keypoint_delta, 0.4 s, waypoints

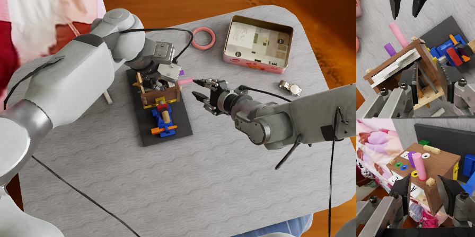R 47 1062 458, -59 58 55, -3 67 -74, 34. L -38 1028 451, 24 97 7, -25 13 -96, 23. Camera 1254, 0 95 33, 100 0 0

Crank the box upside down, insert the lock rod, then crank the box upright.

R490488488512508506498504492 L482465496469505509481501516
